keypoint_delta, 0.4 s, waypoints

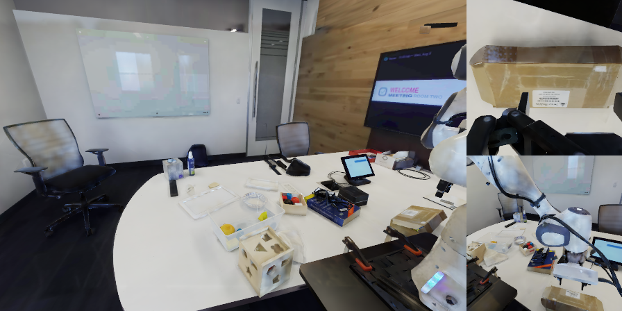R 977 455 755, 0 100 0, -87 0 -50, 88. Camera 671, 1 35 94, 100 -2 0

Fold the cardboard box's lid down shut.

done
